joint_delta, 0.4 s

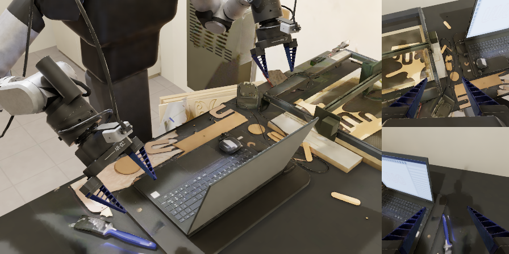R joints 2 -49 -13 -127 -52 61 -85, 435 -319 206, 77 22 -60, 26 -97 -2, 103. L joints -4 38 25 -139 54 101 87, 343 308 207, 54 -17 -82, -30 -95 0, 91. Camera 922 -651 809, -57 56 -60, 70 71 0

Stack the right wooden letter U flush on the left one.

L471587302442504478534442
